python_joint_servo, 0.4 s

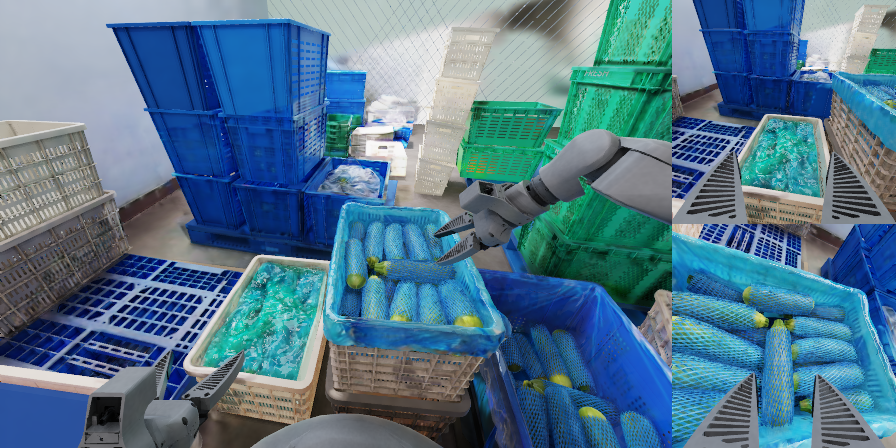R joints -7 -71 -32 -110 14 -32 67, 588 -233 600, 41 44 -80, 91 -16 38, 72. L joints 129 -4 -9 -163 -6 17 -7, 328 261 540, 93 0 -38, 0 -100 1, 118. Base. Camera 34 25 995, 86 1 -51, 1 -100 0
right.servo_j([-0.128, -1.243, -0.555, -1.926, 0.244, -0.556, 1.173])
right.gripper.move(0.072)
left.servo_j([2.248, -0.071, -0.154, -2.849, -0.109, 0.291, -0.115])
left.gripper.move(0.118)
base.move(0.000, 0.000, 0.000)

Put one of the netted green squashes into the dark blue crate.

right.servo_j([-0.172, -1.172, -0.623, -1.887, 0.175, -0.520, 1.093])
